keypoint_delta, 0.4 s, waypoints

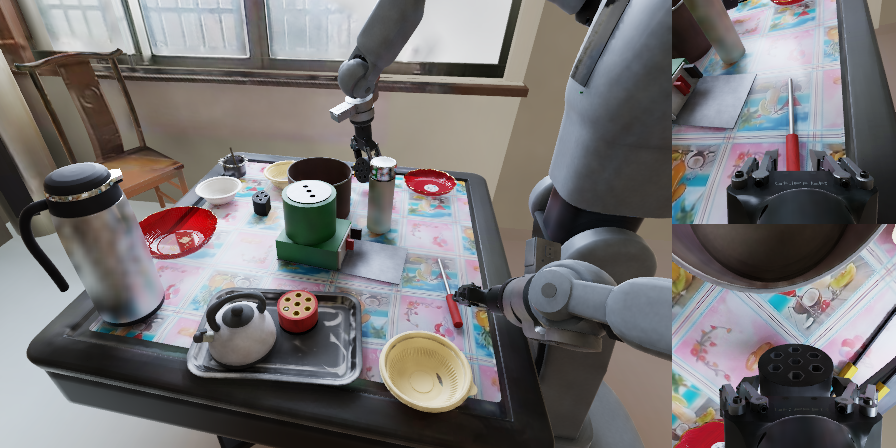R 99 533 1064, 15 98 14, -54 -4 84, 80. L 255 549 528, -14 71 69, 96 26 -7, 38. Camera 599, 0 57 82, 100 0 0

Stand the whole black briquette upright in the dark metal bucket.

R571497497344488478407487418 L500500500495499500504501500
